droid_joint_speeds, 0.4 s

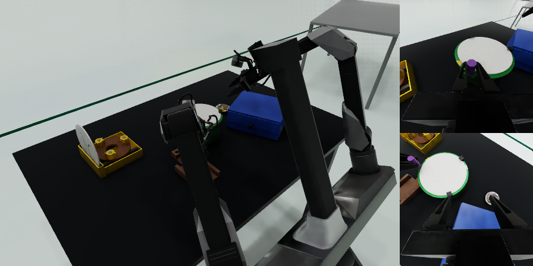R joints 18 88 -76 4 12 -22, 462 -167 176, 61 50 -62, 64 -77 1, 79. L joints -35 105 -47 -66 -2 15, 450 60 127, 78 -57 -25, -59 -81 0, 18. Camera -218 593 694, 61 -53 -59, -66 -75 0

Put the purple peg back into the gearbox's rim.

[0.00, 0.00, 0.00, 0.00, 0.00, 0.00, 0.15, 0.01, 0.06, 0.01, -0.08, -0.01, 0.00, 1.00]
